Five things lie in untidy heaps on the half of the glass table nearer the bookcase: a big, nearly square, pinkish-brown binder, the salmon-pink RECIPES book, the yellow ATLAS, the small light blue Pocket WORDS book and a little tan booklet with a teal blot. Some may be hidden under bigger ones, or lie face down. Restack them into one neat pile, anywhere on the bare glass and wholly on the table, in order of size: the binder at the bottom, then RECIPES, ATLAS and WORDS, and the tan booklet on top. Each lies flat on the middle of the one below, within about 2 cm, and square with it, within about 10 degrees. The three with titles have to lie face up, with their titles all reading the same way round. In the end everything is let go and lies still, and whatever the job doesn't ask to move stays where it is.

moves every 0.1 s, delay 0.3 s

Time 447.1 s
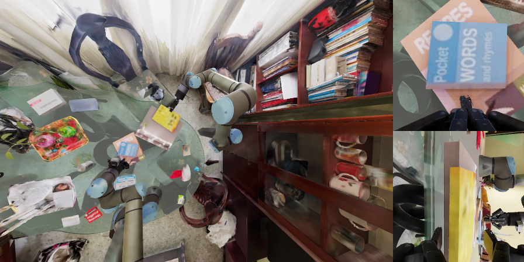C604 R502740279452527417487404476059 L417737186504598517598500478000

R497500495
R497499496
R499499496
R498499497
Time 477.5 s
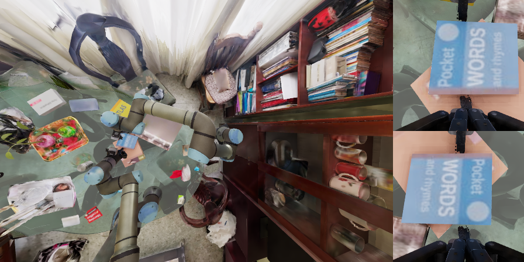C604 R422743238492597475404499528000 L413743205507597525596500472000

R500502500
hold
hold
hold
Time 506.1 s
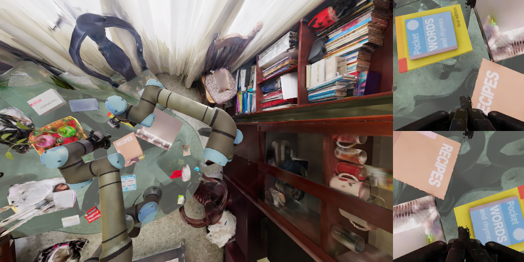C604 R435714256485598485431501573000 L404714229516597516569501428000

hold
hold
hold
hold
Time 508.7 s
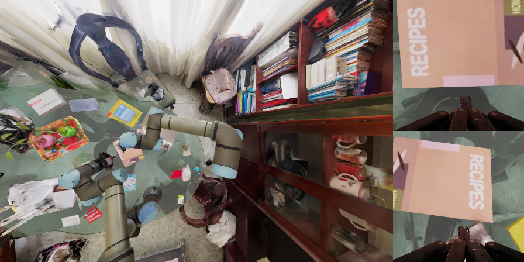C604 R442729222484598491454500589000 L400739192516598507537500407000

R502506496
R501503499
hold
hold
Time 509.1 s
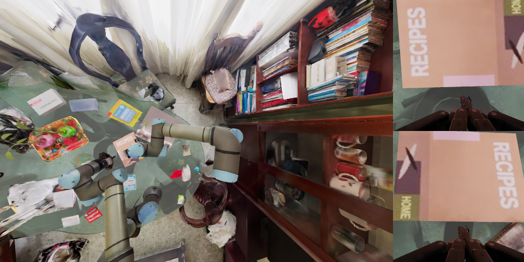C604 R446739212484598493462500593000 L400739192516598507537500407000

R500505500 L500505500
R501509500 L501509499
R501513500 L501512499500499500500
R502513500 L502511498
R501512500 L501510498
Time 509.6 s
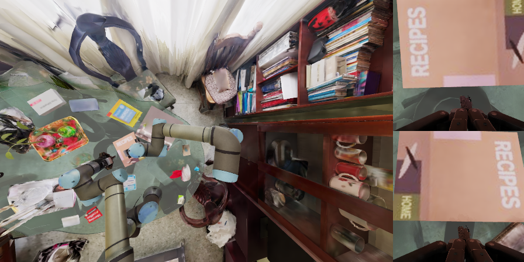C604 R446740211483598493462500593000 L399740193516598507537500407000

R501511500 L502509498
R501510500 L501509498
R502509500500499499500 L501508499
R502508500 L501507499
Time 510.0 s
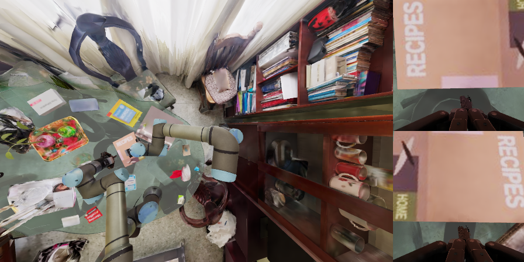C604 R446743211483598493462500593000 L400743192516598507538500408000

R501508499 L501506499
R501507499 L501506498
R501506499 L501504498
R500504499 L502503499
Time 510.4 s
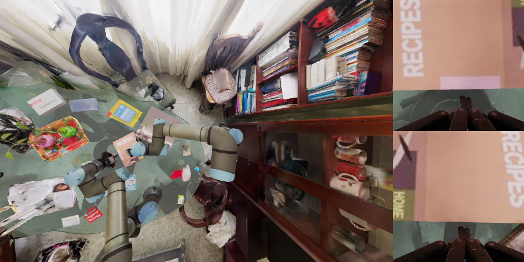C604 R446746211484598493462500592000 L400746192516598507538500408000

R498503499 L503503500
R497503498 L503503500
R498503498 L503503500
R498503498 L503502500
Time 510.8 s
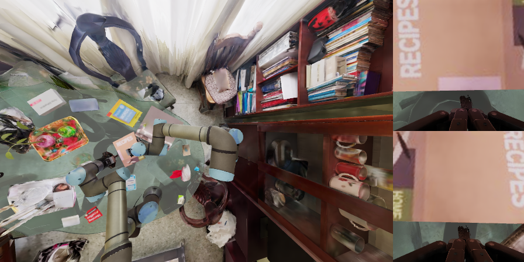C604 R446747211484599493462500592000 L400747192516598507538500408000

R498503498 L503502500
R498502498 L502502500
R499502498 L502501500
R499501499 L503501500
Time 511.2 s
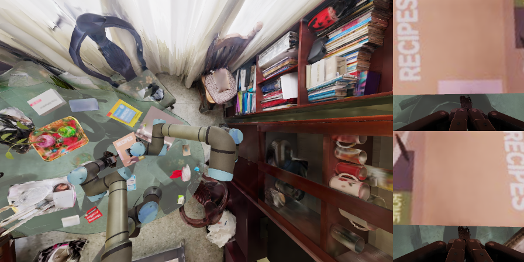C604 R445748211484598493462500592000 L402748193516598507538500408000

R498502498 L503500500
R498502498 L502500500
R498502498 L502500500
R499501499 L502500500
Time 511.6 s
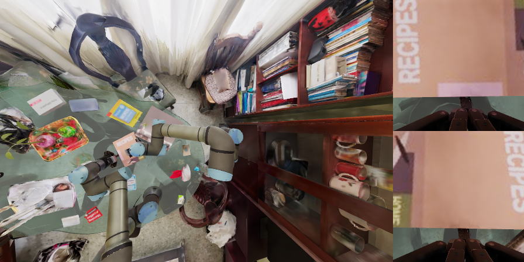C604 R445748211484598493462500592000 L402748193516598507538500408000

L502500500
R498501498 L503500500
R497501498 L504500500
R497501498 L504500500
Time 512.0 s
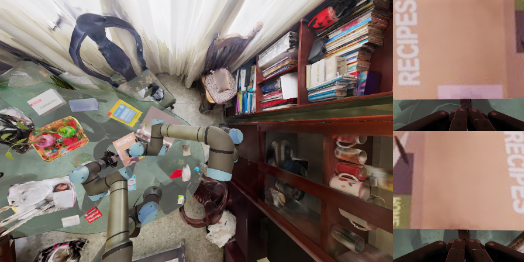C604 R444748211484599493462500592000 L403748193516598507538500408000

R497500497 L504500500
R497500497 L504500501
R498500497 L504500501
R498500497 L504500501
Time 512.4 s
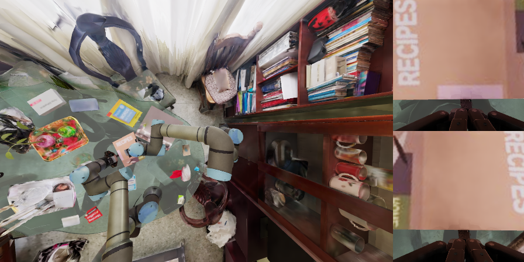C604 R444748211485599494462500592000 L403748193515599507539500408000

R498499497 L504500501
R498499497 L504500501
R498499497 L504500501
R498499497 L504500501
R497497497 L503497500
R497494497 L502495500
R497489497 L502490500
R497485497 L501487501
R497482497 L502484501
R497482498 L502484501
R498483498 L503485501
R498484498 L503486502
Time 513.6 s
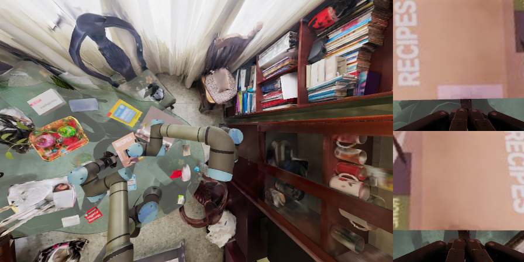C604 R444746211485599493462500592000 L403745193516599506538500408000

R498489498 L503492502
R498493498 L503496502
R497496498 L503499501
R497496498 L503499501
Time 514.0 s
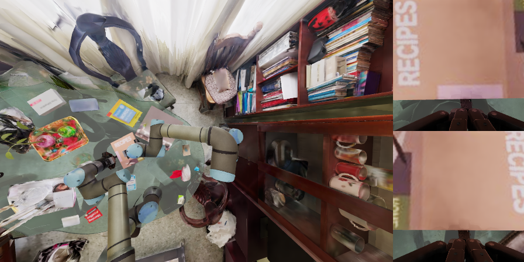C604 R444741211485599493462500592000 L403740193516599507538500408000

R497496498 L503499501
R497496498 L503500501
R497496498 L503500501
R497496498 L503500501
R498495500 L504500501500499500500
R499495501500499502500 L505500502
R501495503500498502500 L508500503500498499500
R502496503500497501500 L509499503
R504496505500497501500 L512499504500498499500
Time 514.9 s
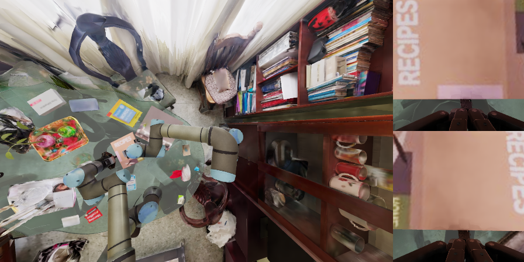C604 R445740211485599493462500592000 L403740193515599507539500408000

R506497506500497501500 L513499505500498499500
R506497507499497502500 L514500506500497500500
R505496507499496501500 L513500505501497499500
R505497507499496501500 L513499505501497500500
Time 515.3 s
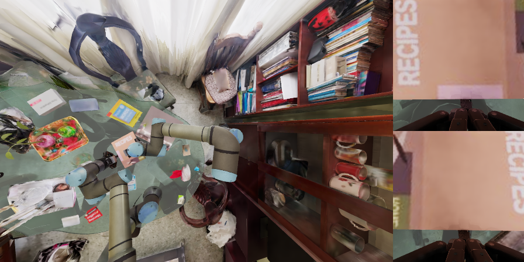C604 R447740213486599493459500591000 L405739194515599507541500409000

R506496507500496501500 L513499506501497499500
R507497507500497501500 L514499506500497499500
R506496507500497501500 L513500506500497499500
R505497507500497501500 L513499505500497499500
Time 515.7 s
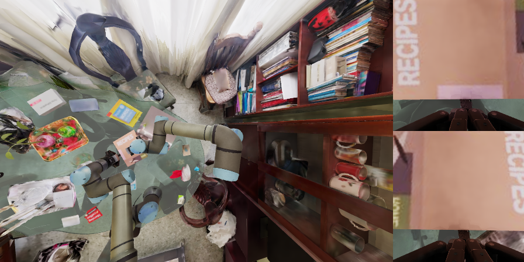C604 R449740216486599492455500589000 L409740196515599507545500411000

R506498507499496501500 L513499505501497500500
R505497506499496502500 L513499505501497500500
R506497506499497501500 L513500506501497500500
R506497506500497501500 L513499506
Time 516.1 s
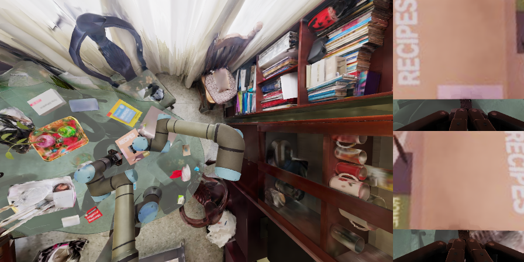C604 R453740219486599492452500588000 L413740197515599508549499413000

R506497507500497501500 L513499506500497499500
R506498507500496501500 L513499506
R505497507500496501500 L513499506500497499500
R506498506500496501500 L513499506501497500500
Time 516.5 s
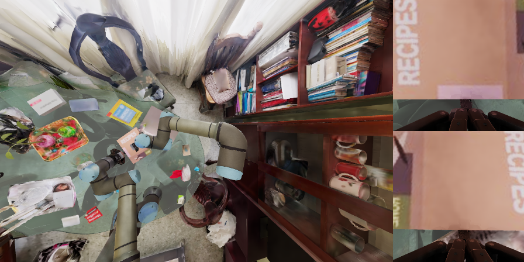C604 R456740223487599491449501586000 L417740199514599508552500414000

R506497506499497501500 L513499506501496500500
R506497506499497502500 L513499506501497500500
R505497507499497501500 L513499506501497499500
R506498506500496501500 L513499506
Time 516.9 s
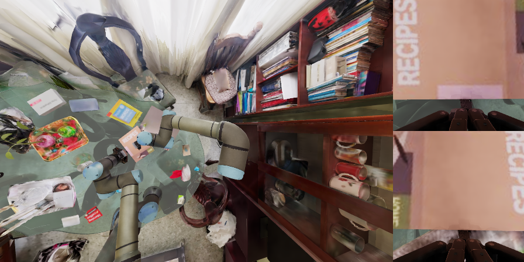C604 R459740226487599491445500584000 L421740201514599509555500417000

R506498506500496501500 L513499506501497499500
R507498506500496501500 L513499506500497499500
R506497507500497501500 L513499506500497500500
R505497507499497501500 L513499506500497500500
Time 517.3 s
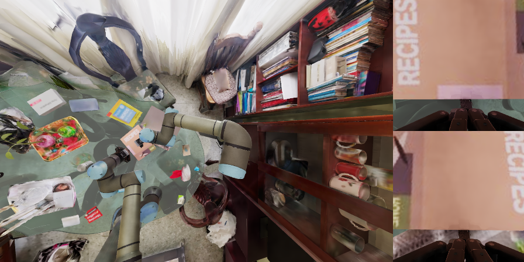C604 R461740229487599490442500581000 L425740202514599510558500419000

R506498506499497501500 L513499507
R506498506499496501500 L513498507501497499500
R506498505500496501500 L513498507501497499500
R506498506500496501500 L514499507501496500500
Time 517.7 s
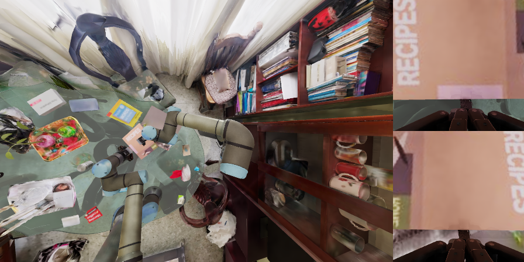C604 R464739233487599490439500579000 L429740204513599510562499422000

R507498507500496501500 L514499507501497500500
R508498508499496501500 L515498508501497500500
R508498508499496501500 L516498508501497499500
R508498508499496501500 L516498508501496499500
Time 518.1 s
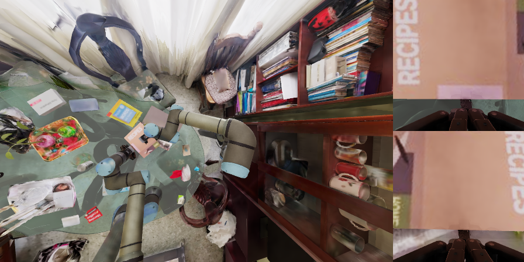C604 R467740235488599489436500577000 L433740206513599510565500424000

R508498509500496501500 L516498508501496499500
R508498508500495501500 L516499508501496500500
R509498508500495500500 L516499508500496500500
R509498508499495500500 L516499509501496500500
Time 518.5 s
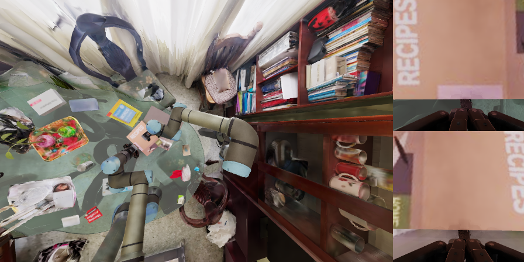C604 R471739239488599489432500574000 L438740208513599511568500427000

R509499509499496500500 L516498509501496499500
R508499509499496501500 L516499509501497500500
R508499508500496501500 L516499508500496500500
R508498508500496501500 L516499509500496500500
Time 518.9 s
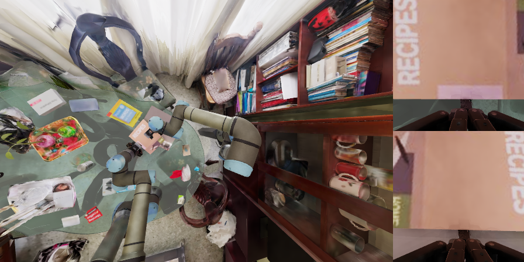C604 R474739243489599488428500570000 L443740211512599512572500431000

R509499508500496501500 L516498509501496499500
R509498508499495501500 L516498509501497499500
R509499508499495500500 L516498509501496500500
R508499508499495500500 L516499509501496500500
